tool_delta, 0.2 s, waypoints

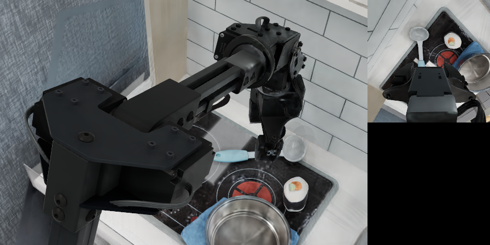R 96 517 387, -1 100 1, 6 1 -100, 55. Camera 596, 0 79 62, 100 0 0

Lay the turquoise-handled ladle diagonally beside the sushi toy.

done
